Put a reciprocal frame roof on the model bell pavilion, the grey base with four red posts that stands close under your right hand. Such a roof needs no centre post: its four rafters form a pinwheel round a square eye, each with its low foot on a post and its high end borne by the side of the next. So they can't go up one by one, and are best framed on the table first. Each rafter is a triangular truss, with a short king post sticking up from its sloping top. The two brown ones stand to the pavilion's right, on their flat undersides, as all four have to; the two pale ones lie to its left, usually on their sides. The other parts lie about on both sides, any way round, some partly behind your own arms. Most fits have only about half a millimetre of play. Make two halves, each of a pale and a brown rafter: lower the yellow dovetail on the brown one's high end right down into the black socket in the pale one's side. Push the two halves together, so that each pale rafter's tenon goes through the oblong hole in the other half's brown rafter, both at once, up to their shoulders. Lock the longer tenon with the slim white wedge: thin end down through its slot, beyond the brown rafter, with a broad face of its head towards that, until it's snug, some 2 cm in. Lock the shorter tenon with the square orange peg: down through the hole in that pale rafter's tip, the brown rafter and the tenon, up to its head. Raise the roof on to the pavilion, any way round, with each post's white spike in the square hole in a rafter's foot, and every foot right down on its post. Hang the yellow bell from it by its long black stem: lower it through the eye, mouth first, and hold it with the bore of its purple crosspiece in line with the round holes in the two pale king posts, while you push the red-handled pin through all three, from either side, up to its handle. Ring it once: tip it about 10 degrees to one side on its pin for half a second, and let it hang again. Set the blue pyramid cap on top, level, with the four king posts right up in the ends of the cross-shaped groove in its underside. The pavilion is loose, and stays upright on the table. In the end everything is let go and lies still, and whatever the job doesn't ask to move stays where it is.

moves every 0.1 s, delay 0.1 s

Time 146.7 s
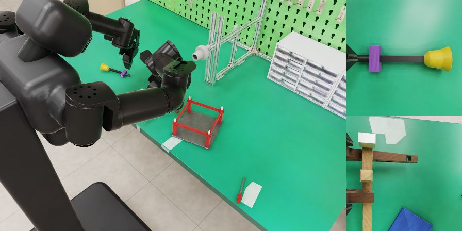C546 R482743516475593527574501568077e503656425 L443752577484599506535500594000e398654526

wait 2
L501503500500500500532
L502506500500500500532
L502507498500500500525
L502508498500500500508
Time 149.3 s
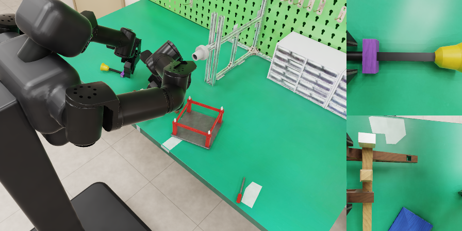C546 R482743516474593527574500568077e503656425 L444765578484598507534499594032e407665517

L500504498
L500503498
L500503498
L500503498
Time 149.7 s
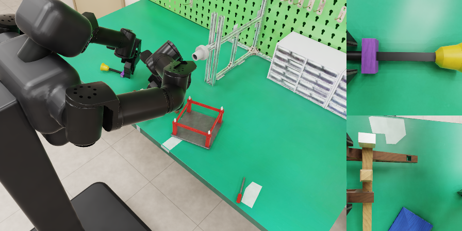C546 R482743516474593527574500568077e503656425 L444765578484598507534499594032e408666516

L500503498
L500500500
hold
hold
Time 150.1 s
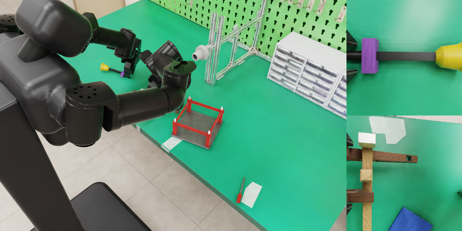C546 R482743516474593527574500568077e503656425 L444765578484599507534499594033e408666516

hold
L500500499
L499499497
L499499498500500500468
L500499499500500500468
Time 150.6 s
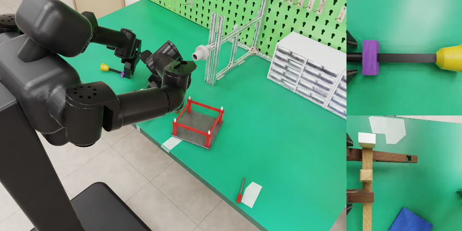C546 R482743516474593527574500568077e503656425 L444765577484598506534499594021e407666517

L500500500500500500480
L500500501500500500488
L500500501500499500488
L500500500500500500488
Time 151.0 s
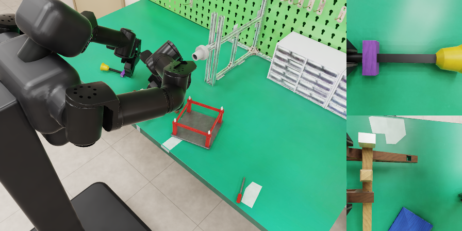C546 R482743516474593527574500568077e503656425 L443765577484598507534499594013e406665517

L500496499e493494507
L499492500
L501489502
L502488503
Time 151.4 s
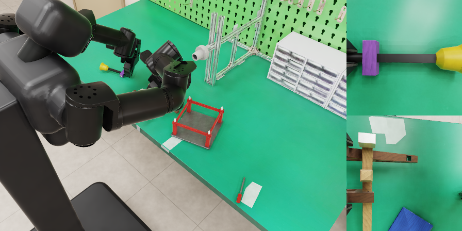C546 R482743516474593527574500568077e503656425 L443763576483598506535500594013e404663520

L502484502
L501479502
L502476503
L502475503
